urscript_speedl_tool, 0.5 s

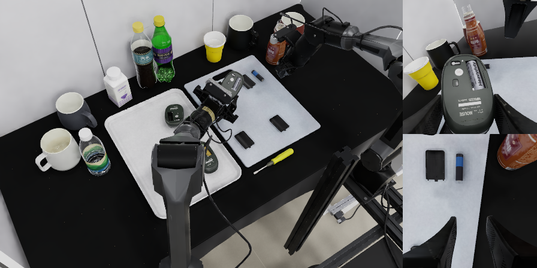R 254 851 819, -20 94 27, 80 0 61, 35. L 71 860 735, 47 28 84, 78 31 -54, 58. Camera 952, 0 83 56, 100 0 0

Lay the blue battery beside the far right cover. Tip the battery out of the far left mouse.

speedl(in_tool([-0.003, 0.000, -0.005, 0.00, 0.01, 0.00]), a=5) # right
rq_move(163) # right
speedl(in_tool([0.012, 0.028, 0.046, -0.12, 0.08, 0.11]), a=5) # left
rq_move(213) # left
